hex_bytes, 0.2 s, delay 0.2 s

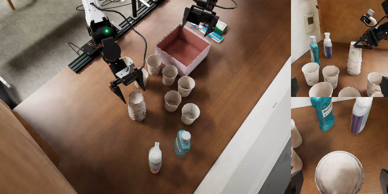R -43 701 370, 48 58 -66, -81 -1 -59, 82. L 191 620 616, -46 1 -89, -89 -2 46, 91. Camera 871, 0 89 46, 100 0 0

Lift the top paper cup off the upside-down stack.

7F880482D80080080026F80080080080080080008E
